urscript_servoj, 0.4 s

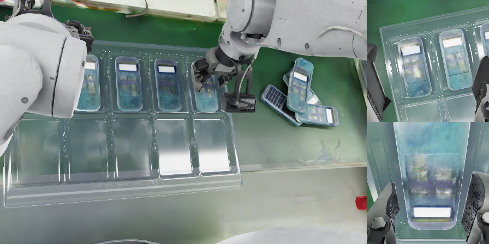R joints 20 -89 -71 -63 -100 -19 -46, 461 -147 22, -12 0 -99, 0 100 0, 60. L joints 58 -50 -60 -125 55 35 -76, 464 182 206, 67 -12 -73, -18 -98 0, 77. Camera 146 190 704, 29 -35 -89, -11 -94 33
servoj([0.3490, -1.5567, -1.2337, -1.1004, -1.7494, -0.3331, -0.7964]) # right
rq_move(129) # right
servoj([1.0096, -0.8690, -1.0393, -2.1732, 0.9630, 0.6068, -1.3344]) # left
rq_move(93) # left

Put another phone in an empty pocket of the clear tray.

servoj([0.4167, -1.5497, -1.2303, -1.1526, -1.7442, -0.3414, -0.8132]) # right
rq_move(95) # left
